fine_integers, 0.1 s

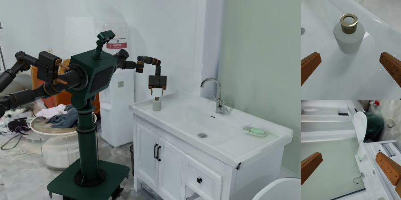R 261 -503 452, 96 0 -28, -28 2 -96, 72. L 420 362 104, 21 -68 -70, -95 -31 1, 72. Base. Camera 1136 -1616 819, -34 88 -34, 93 36 0
26128,-50322,45178,-13896,14283,-10514,7192,41971,36211,10397,20566,-14855,8471,7200,0,0,0

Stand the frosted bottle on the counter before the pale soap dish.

26130,-50333,45177,-13895,14284,-10511,7192,42234,36289,10208,20654,-14879,8517,7137,0,0,0
